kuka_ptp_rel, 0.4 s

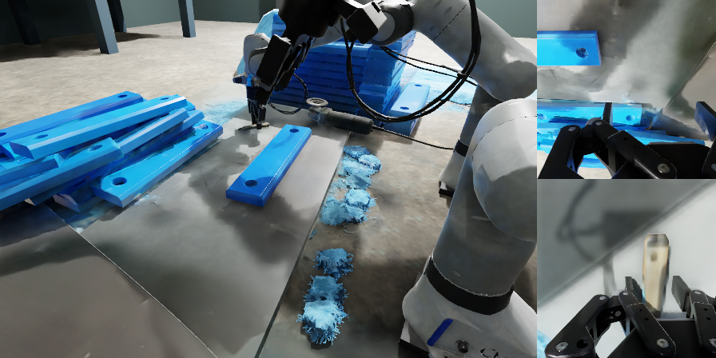R joints 3 58 -3 -65 2 122 -55, 768 -259 13, 0 0 -100, -83 56 0, 47. L joints 4 -58 -1 -160 0 126 -5, 360 292 349, 41 4 -91, -16 99 -2, 87. Camera 94 724 501, 45 -72 -54, -85 -53 0

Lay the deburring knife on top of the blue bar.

R: PTP_REL {A1 -0.10, A2 0.05, A3 0.09, A4 0.06, A5 0.04, A6 -0.05, A7 -0.07}
R: GRIP(6.3)
L: GRIP(87.6)
